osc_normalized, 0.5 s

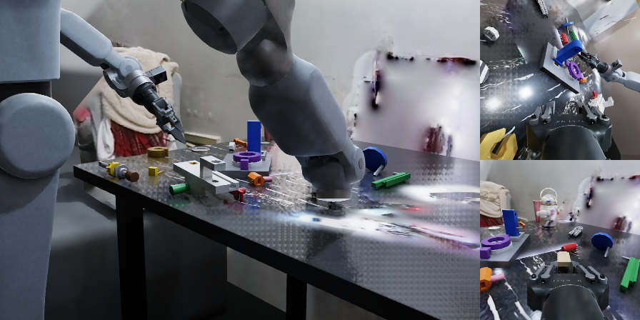R 581 -240 25, 69 67 -27, 70 -71 3, 28. L 444 120 73, 10 -85 -52, -42 -51 75, 43. Camera -278 -1018 304, 61 76 -22, 78 -62 0

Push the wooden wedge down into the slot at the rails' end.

[-0.311, 0.239, 0.266, -0.545, -0.080, 0.080, 1.00, 0.000, 0.000, 0.000, 0.000, 0.000, 0.000, 0.15]
